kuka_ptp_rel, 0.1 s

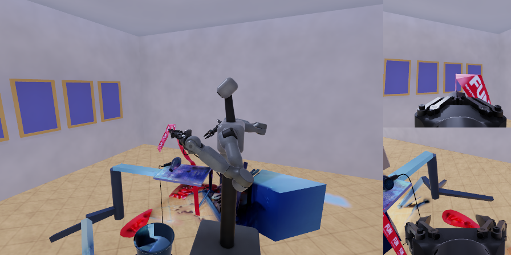R joints 42 -55 -65 123 55 -32 -51, 297 -464 191, 77 29 -57, 35 -94 1, 89. L joints 90 -39 -87 -128 -74 27 31, 411 293 433, 79 -59 17, -60 -80 1, 2. Camera -98 1584 738, 25 -95 -21, -97 -26 0

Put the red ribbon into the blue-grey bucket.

L: PTP_REL {A1 -1.86, A2 2.66, A3 -1.00, A4 -0.50, A5 -4.06, A6 0.88, A7 -3.37}
L: GRIP(0.0)
